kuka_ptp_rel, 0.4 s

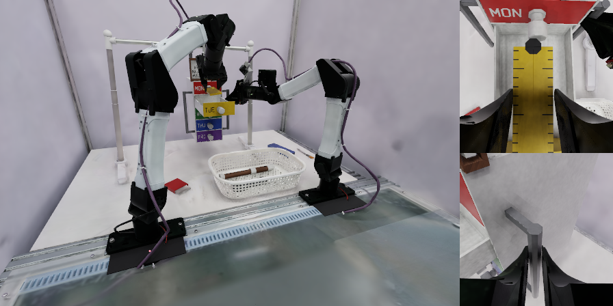R joints 18 91 62 29 -26 0, 447 -80 286, 72 70 1, 70 -72 0, 12. L joints -52 105 131 -71 -37 -37, 326 29 358, 82 -8 -56, -3 -100 9, 43. Camera -499 243 456, 86 -30 -40, -33 -94 0

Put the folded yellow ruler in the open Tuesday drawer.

R: GRIP(0.0)
L: PTP_REL {A1 0.09, A2 0.01, A3 -0.01, A4 0.04, A5 0.23, A6 0.12}
L: GRIP(0.0)
